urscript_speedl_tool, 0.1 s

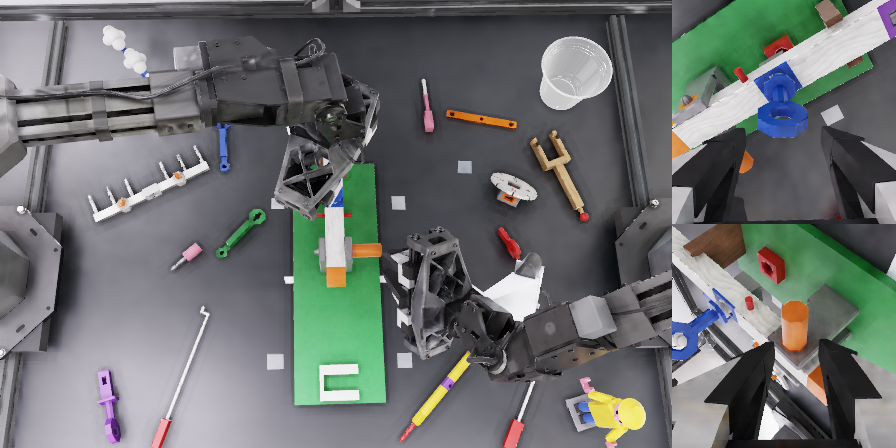R 55 713 158, -49 62 62, 2 71 -70, 24. L -9 652 254, 1 100 1, 49 -2 87, 41. Camera 800, -1 96 29, 100 1 0

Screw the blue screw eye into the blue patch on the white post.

speedl(in_tool([0.000, 0.000, 0.000, 0.00, 0.00, 0.00]), a=5) # right
rq_move(151) # right
speedl(in_tool([0.001, 0.002, 0.022, 0.00, 0.00, 0.00]), a=5) # left
rq_move(76) # left
